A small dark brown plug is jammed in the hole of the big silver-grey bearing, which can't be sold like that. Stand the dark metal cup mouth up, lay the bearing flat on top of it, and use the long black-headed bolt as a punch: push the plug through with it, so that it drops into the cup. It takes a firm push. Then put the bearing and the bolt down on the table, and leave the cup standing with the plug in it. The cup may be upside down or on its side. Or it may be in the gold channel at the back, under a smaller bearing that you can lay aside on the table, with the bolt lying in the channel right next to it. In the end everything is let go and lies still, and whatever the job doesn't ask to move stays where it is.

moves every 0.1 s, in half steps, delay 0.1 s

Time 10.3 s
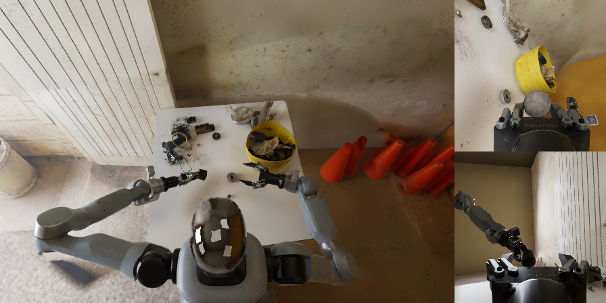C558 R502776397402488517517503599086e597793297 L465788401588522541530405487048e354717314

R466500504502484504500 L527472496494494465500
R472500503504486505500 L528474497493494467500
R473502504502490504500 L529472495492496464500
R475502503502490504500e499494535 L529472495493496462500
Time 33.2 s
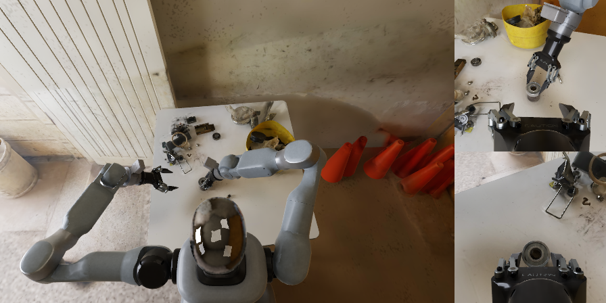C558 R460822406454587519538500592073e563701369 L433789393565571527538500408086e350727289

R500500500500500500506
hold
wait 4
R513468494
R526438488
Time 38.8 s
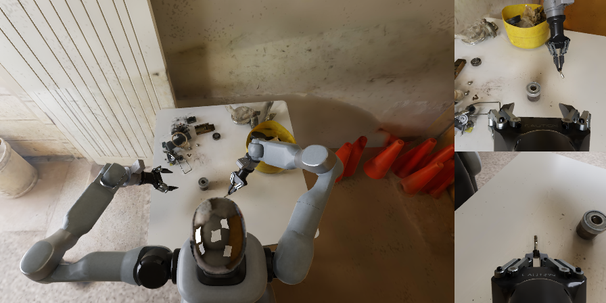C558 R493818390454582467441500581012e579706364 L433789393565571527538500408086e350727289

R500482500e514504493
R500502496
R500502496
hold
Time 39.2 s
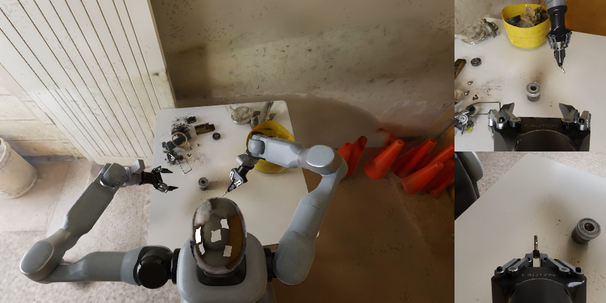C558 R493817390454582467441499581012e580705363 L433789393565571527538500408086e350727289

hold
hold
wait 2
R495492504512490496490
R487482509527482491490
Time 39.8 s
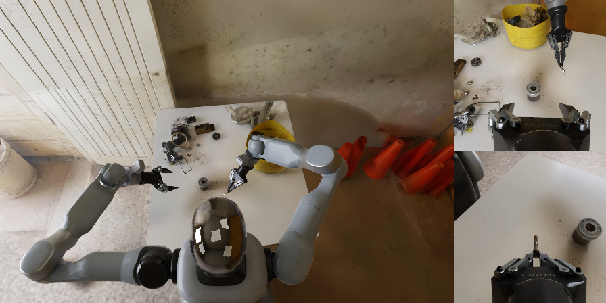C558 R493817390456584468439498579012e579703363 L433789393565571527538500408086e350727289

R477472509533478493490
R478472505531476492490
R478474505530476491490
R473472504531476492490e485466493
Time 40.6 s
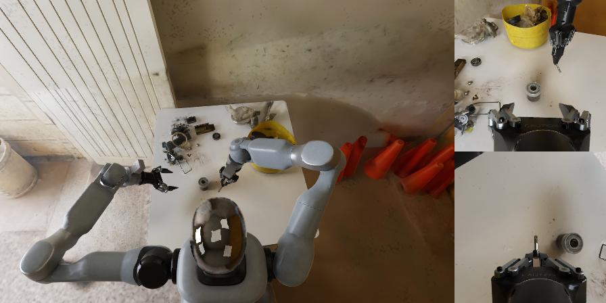C558 R484808396474597502415476546012e570687360 L433789393565571527538500408086e350727289

R466482509531476492490
R465484511531478492490
R465486511531478492490e471490505
R465486511530476491490e474498507
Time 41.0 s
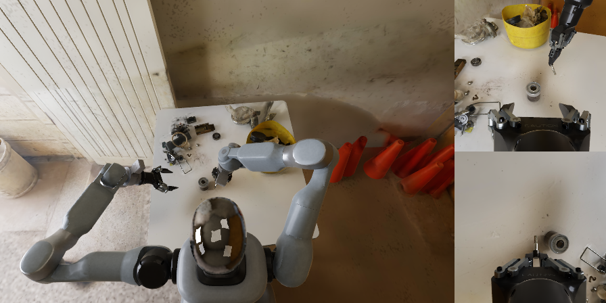C558 R477805400479595522407473525012e563682360 L433789393565571527538500408086e350727289

R463490505530476491490
R462492507531478492490
R466492509530478491490e466500509
R470494509530478491490e472510513
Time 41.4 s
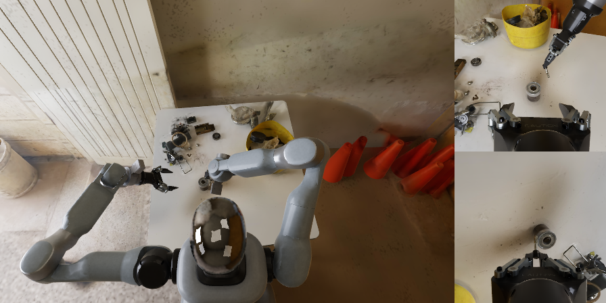C558 R471803403480589540403476504012e555681361 L433789393565571527538500408086e350727289

R468500506529478492490
R473506502530476491490
R478506505531476489490e466518516
R481508504530478491490e474530521
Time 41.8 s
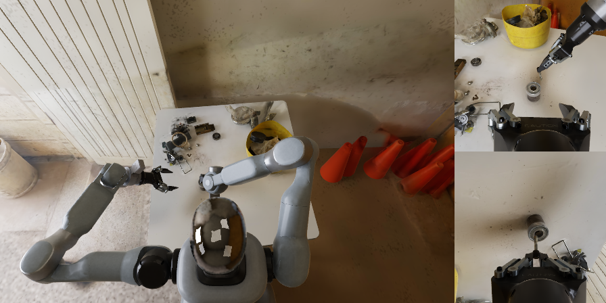C558 R466803405478580555402484485012e549682363 L433789393565571527538500408086e350727289

R484510495515488495490
R491510496513490494490
R487504509520486494490e491532518
R489510502519486493490e498542522
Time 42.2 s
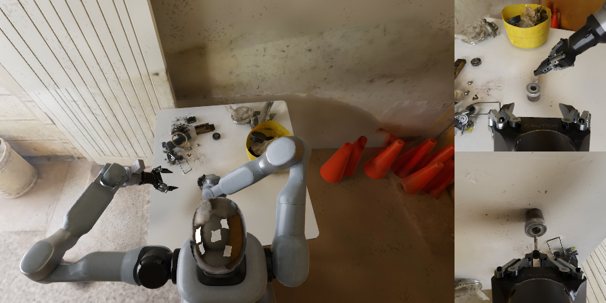C558 R462804406475572565404492472012e544686366 L433789393565571527538500408086e350727289

R489514498515488495490
R488510500518486495490
R492510502519486493490e486532515
R494508501512492496490e510542518
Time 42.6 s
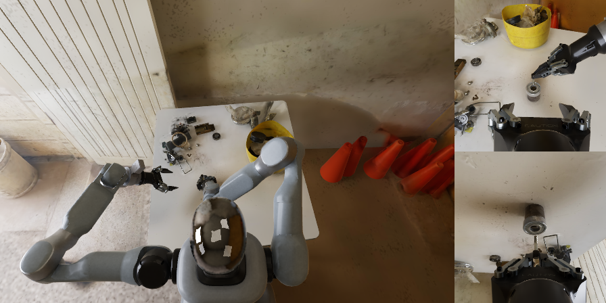C558 R460805407471564571407499463012e542691368 L433789393565571527538500408086e350727289

R499510494
hold
hold
hold
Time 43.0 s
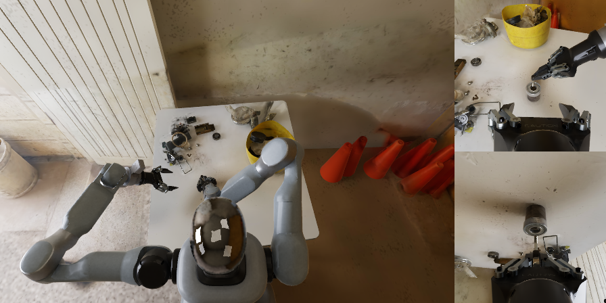C558 R460806407470563572407499462012e543696370 L433789393565571527538500408086e350727289

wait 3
R501508498
R502518497
R505522496e521544516
R503516499e532554516
R503516499
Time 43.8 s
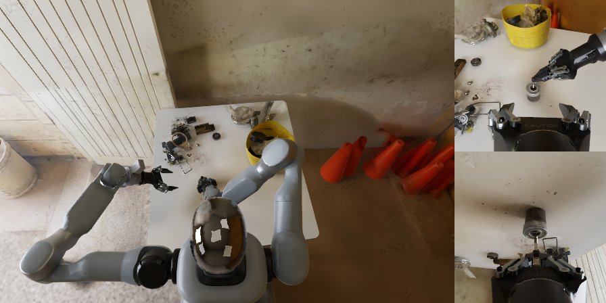C558 R461809406471563572407500462012e545700372 L433789393565571527538500408086e350727289

R501514498
R504512498e523544508
R505516496e531556511
R503520495
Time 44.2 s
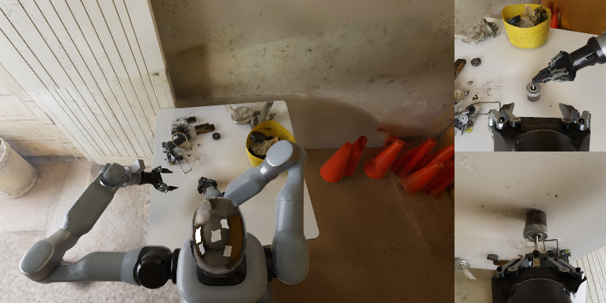C558 R460810406470562572407499462012e549708373 L433789393565571527538500408086e350727289

R503522492
R504524493e523550505
R501520498e530560505
R502512501
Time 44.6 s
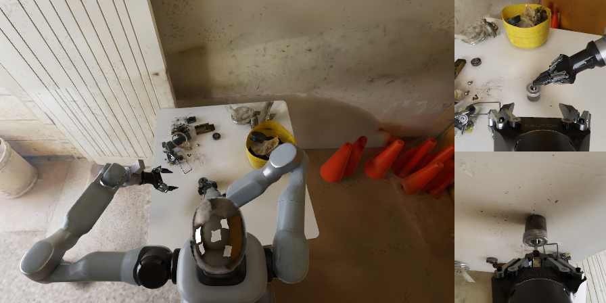C558 R461814405470563572408500462012e553715374 L433789393565571527538500408086e350727289

R500504500
R498488503
R498478503
R500470504e521506497
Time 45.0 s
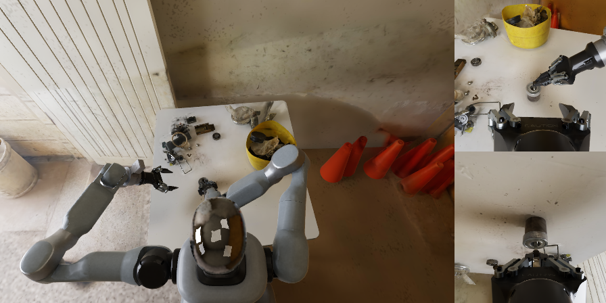C558 R460813406470563571407499462012e555717374 L433789393565571527538500408086e350727289

R500470504e524510496
R497466501
R498456499
R500468500
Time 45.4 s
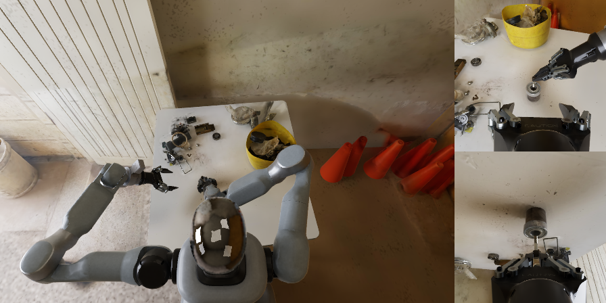C558 R460805406470563572407499462012e559716374 L433789393565571527538500408086e350727289

R498488499
hold
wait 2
R504498493485506497490
R510494488471512498490
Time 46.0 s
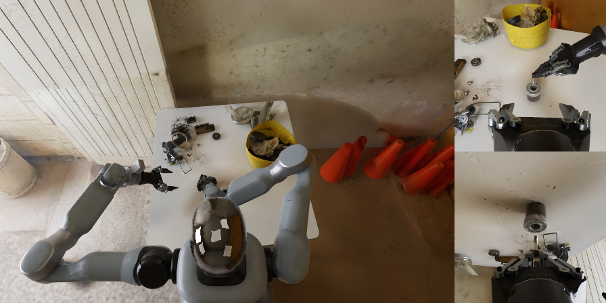C558 R461805404473568568407499464012e560715373 L433789393565571527538500408086e350727289

R509482497470514502490
R509486497469514504490
R513488494467516503490
R513490494468516501490
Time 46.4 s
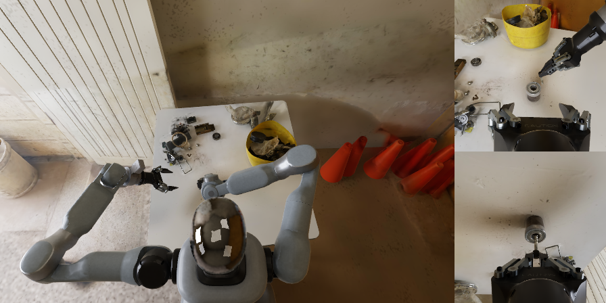C558 R464804400479585549403490477012e565714372 L433789393565571527538500408086e350727289

R516494494468516501490
R517500492467516503490
R518506490468516501490 L518522509
R520512487469514499490 L537544517
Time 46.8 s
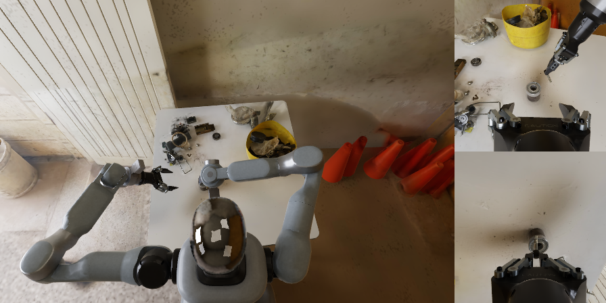C558 R468804397483593532402486488012e568715371 L434790395565570528539501408086e350726291

R513508494480510501490 L531538508
R516510494478512500490e507488497 L527532506
R522516481469514499490e505488496 L532536513
R526518488469514499490 L533538512
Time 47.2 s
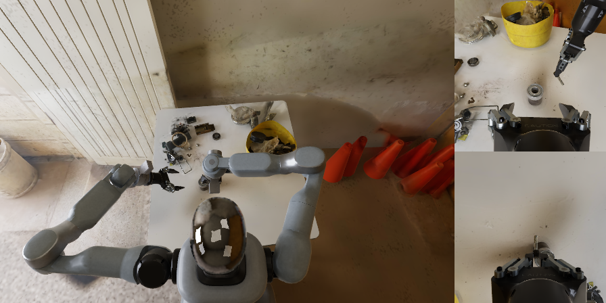C558 R471807392485598514401485499012e569717370 L441798397565570528539501408086e350723298

R528522487467516500490 L528532511
R524524485467516500490 L522528510
R523522486467516500490e503504499 L519526507
R521524485467516500490e500500500 L516522508
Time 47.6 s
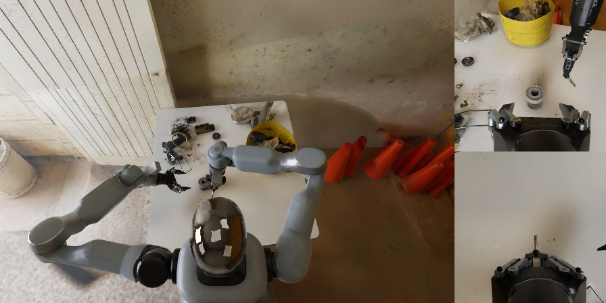C558 R476811387485598490402486513012e571719370 L446803399565571528539500408086e352720306

R523526491468516498490 L516520505
R519530489467516500490 L515518507
R518534490467518500490 L515518507
R517534492465516499490e483512508 L515518507
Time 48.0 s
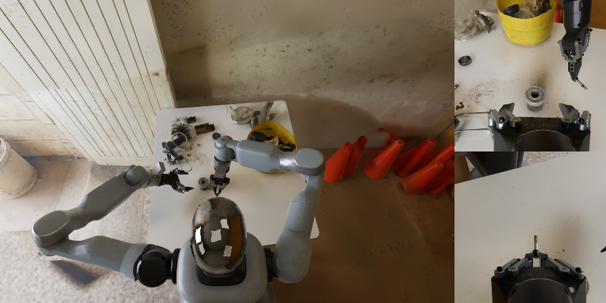C558 R480817383482592464404492528012e569723371 L449807401565571528538500408086e353719311

R514534493465516499490e475508510 L514518504
R516542501471516498490 L508510503
R514550500472514499490 L502504501
R508552498484508499490
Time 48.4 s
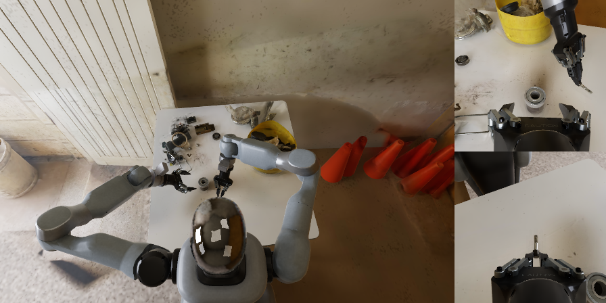C558 R482824381478583448407499537012e566727372 L450809401565571527538500408086e354719313

R502548504e480506506
R499534502e481490507
R505524503
R504510505500500500525
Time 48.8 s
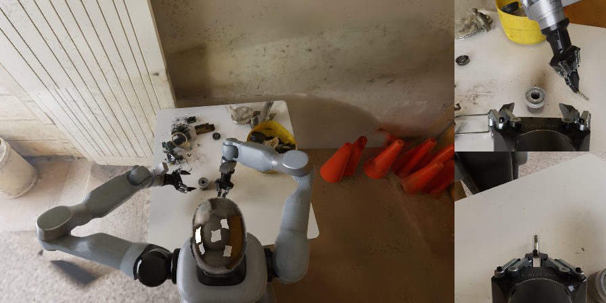C558 R482831381478582447408500538012e563730373 L450809401565571527538500408086e354719313

R501504503500500500525
R501502503501500498520
R502502501501500498506
hold
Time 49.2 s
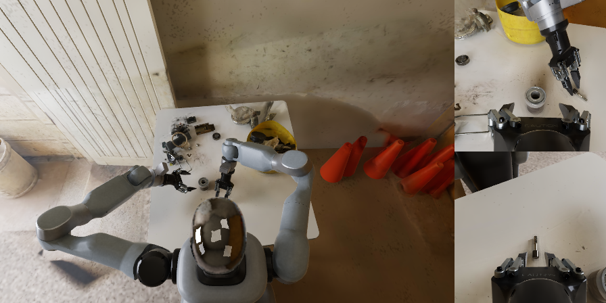C558 R482831381478582447408500538035e563729373 L450809401565571527538500408086e354718314

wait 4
R504476512
R510450525
R511436535
R508440531
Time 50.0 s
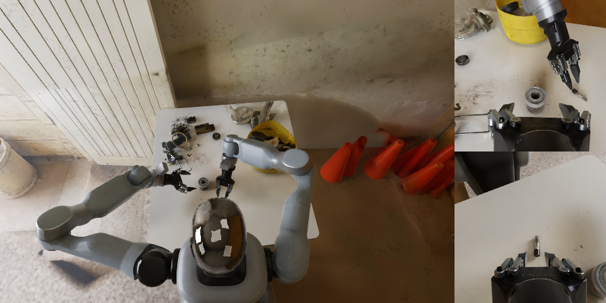C558 R484824385479582447407501538035e563726373 L450809401565571527538500408086e354718314

R505454522e496458500
R504462517e494456498
R506468513
R503470509
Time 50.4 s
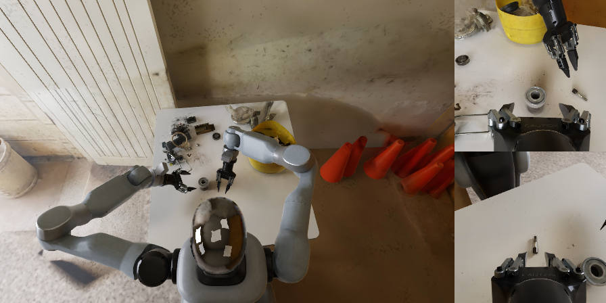C558 R485815388479582447408500538035e563720373 L450809401565571527538500408086e354718314

R503476507
R502480508
R501482506e492472497
R500482504e489468498
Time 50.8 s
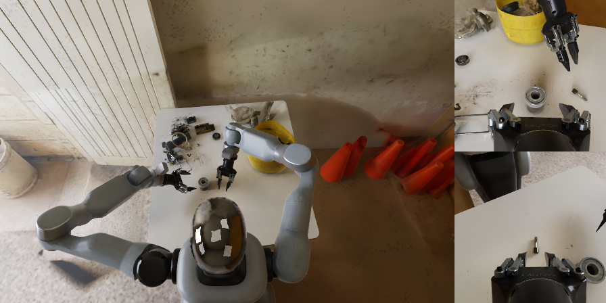C558 R485811389478582447408500538035e563717373 L450809401565571527538500408086e354718314

R503486507
R501486506
R501490503
R499494502
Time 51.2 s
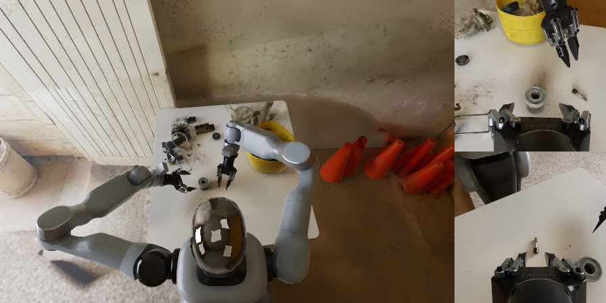C558 R486809390479582448408501538035e561713372 L450809401565571527538500408086e354718314

Re496488500
Re496490500
hold
hold
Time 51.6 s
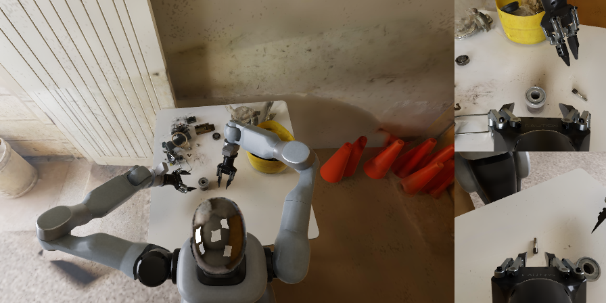C558 R486808390479582448408500538035e561712372 L450809401565571527538500408086e354718315

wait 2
L515516507
L527532513
L533538512
L529534514
